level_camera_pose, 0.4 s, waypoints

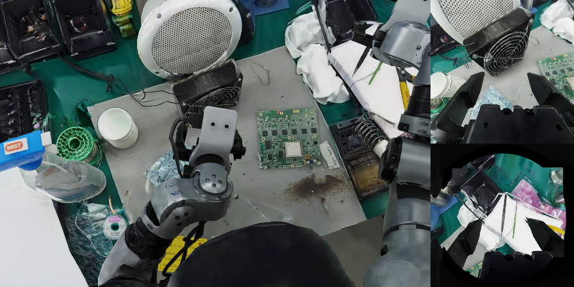R 292 591 351, 21 81 55, 91 4 -41, 81. L -10 626 201, -1 62 78, 98 17 -13, 75. Camera 714, 0 96 26, 100 0 0
R573648338521581555591504459081 L497656300499562578598517487075

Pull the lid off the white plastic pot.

R573648338521581555591504459082 L475657296460557571591532525074
